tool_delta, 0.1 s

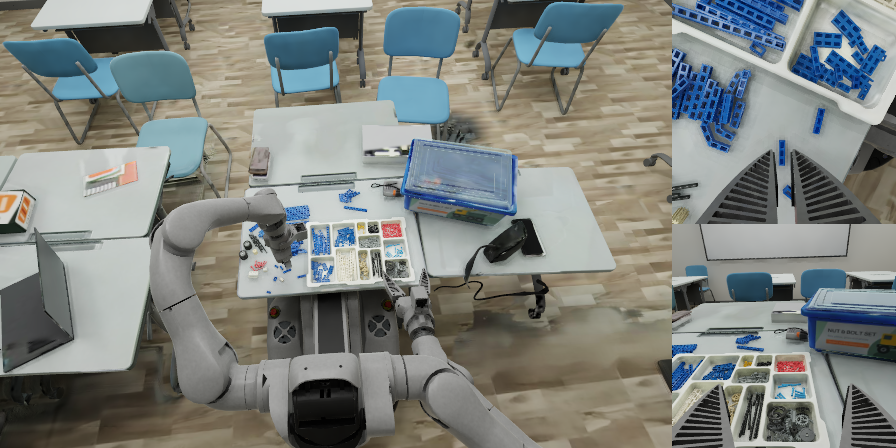R 188 1112 502, -7 37 93, 100 3 7, 119. L -210 1220 589, 0 100 0, 45 0 -89, 15. Camera 1271, -2 85 53, 100 3 0

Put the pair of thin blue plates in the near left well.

L496500505499499501501
